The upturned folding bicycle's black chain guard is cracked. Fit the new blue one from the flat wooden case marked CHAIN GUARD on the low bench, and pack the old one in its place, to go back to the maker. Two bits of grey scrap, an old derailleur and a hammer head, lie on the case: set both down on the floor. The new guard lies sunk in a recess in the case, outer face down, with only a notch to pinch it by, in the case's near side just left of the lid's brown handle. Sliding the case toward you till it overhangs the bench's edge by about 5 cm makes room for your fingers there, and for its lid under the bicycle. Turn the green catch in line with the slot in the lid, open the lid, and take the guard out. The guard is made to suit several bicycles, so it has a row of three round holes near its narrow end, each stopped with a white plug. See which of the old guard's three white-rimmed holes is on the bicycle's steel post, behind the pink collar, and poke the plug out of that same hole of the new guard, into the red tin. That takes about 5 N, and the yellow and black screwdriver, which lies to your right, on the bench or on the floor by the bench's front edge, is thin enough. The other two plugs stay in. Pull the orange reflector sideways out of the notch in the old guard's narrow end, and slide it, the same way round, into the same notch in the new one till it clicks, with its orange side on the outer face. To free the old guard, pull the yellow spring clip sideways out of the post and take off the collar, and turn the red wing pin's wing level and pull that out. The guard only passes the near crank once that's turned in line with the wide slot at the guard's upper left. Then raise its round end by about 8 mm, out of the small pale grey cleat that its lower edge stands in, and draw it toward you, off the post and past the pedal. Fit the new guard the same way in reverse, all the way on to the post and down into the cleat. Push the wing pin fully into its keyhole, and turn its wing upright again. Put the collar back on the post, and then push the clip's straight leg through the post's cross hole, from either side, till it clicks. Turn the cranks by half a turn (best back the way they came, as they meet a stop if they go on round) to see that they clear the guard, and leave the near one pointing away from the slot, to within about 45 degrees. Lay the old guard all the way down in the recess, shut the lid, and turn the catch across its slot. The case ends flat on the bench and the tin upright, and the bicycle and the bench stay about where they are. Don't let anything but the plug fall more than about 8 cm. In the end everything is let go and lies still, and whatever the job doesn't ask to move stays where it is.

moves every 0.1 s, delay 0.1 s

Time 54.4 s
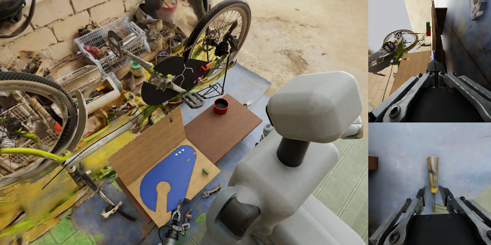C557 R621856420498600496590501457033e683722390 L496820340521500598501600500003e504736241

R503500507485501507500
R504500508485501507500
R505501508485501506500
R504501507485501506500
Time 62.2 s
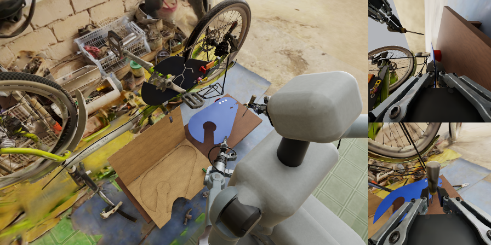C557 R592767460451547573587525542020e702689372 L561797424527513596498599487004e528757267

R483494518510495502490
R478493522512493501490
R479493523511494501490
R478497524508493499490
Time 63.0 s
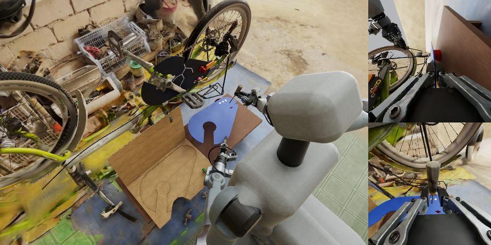C557 R574764477436529571576511564020e695698392 L561797424526513596497599488004e525756267

R481509519499491492490
R480504523500492493490
R488502514500495496490
R490503511500496496490
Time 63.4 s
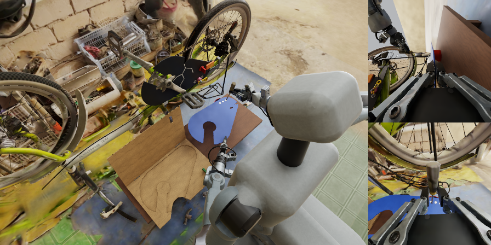C557 R568767484432535564569505572020e691698400 L561797424527513596497599488004e524756268

R490504510499496495490
R490502511499496496490
R491501509500496497490 Le492499501
R494502508500497498490 Le492499502
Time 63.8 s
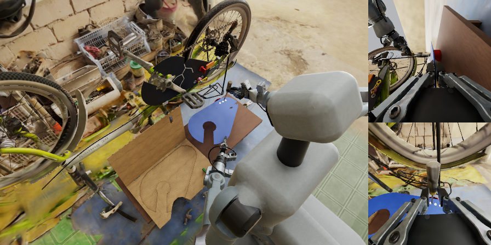C557 R564769487430541559565502576020e688697405 L561797424527513596497599488004e523756268

R495500507500498498490
R496500506500498498490
R495500505500498498490
R495501505500498498490
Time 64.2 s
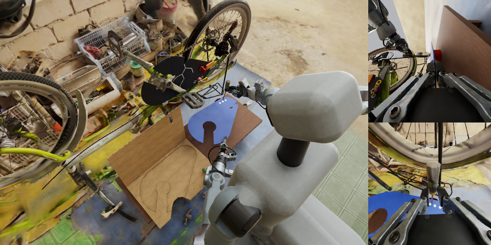C557 R562770489430543556563501578020e687698407 L560797424527513596496599488004e522756268

R495500505
R497499504
hold
hold
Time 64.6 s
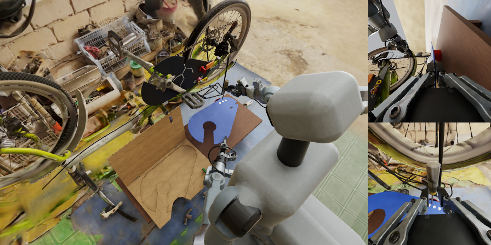C557 R561770491429544555562500579020e686699408 L561797424527513596497599488004e522756268

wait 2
R502505501
R505511502
R507515504
R507514505
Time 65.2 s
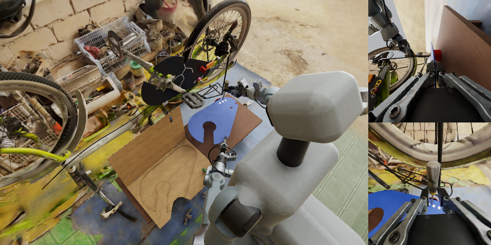C557 R562773491429544555561500579020e685701407 L561797424527513596497599488004e522756268

R504511503
R502508502
R500506501
R500506501
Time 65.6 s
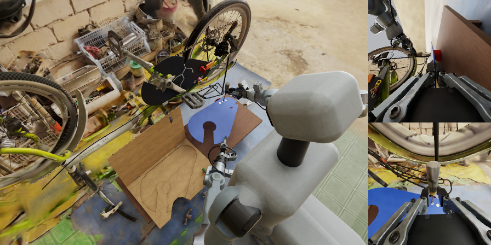C557 R563778492429544555561500579020e685704406 L561797424527513596497599488004e522756268

R500507500
R500507500
R500503501
hold
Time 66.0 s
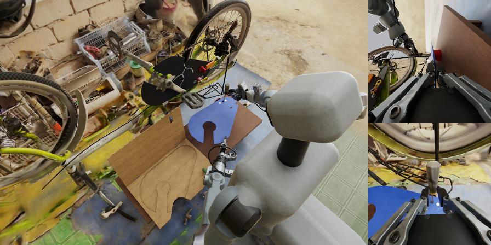C557 R563780492429544555561500579020e684706406 L561797424527513596497599488004e522756268

R499491501
R499482501
R499477501
R500478500
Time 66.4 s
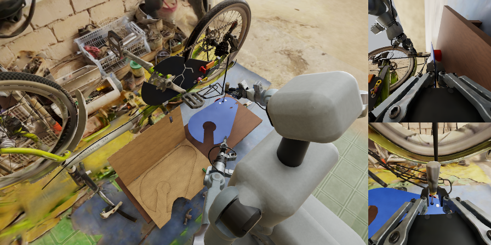C557 R563776492429544555562500579020e685703407 L561797424527513596497599488004e521756268

R500488499
R500496499
hold
hold
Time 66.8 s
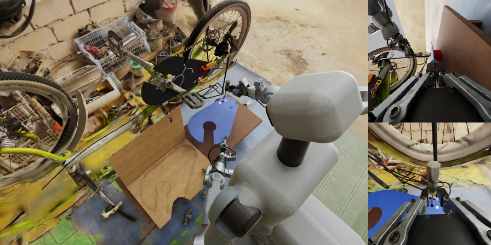C557 R563772492429544555561500579020e686698408 L561797424527513596497599488004e521756268

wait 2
R506485502500499499490
R512472504
R513463505
R509479500
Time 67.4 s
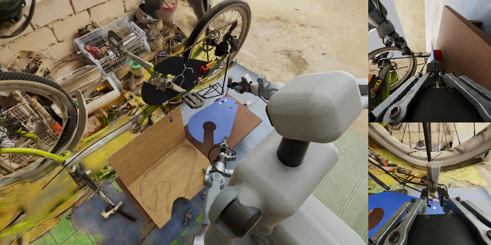C557 R566765494429544555561500579020e688690409 L561797424527513596497599488004e521756268

R518489494502495498490
R528490489503491496490
R535489491504492496490
R532492491505492496490 L505486498499501498497
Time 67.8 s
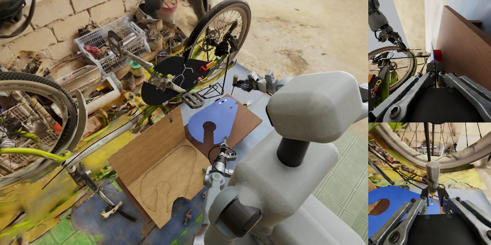C557 R574759490426546549553495585020e693689399 L561797424527513596497599488004e521756268

R531500488504491496490 L509472496498501497497e493496491
R531503487504491496490 L513462495498501496497e495496489
R522502494503495497490 L512470497500501497498
R523502492503494496490 L511472498499502493498
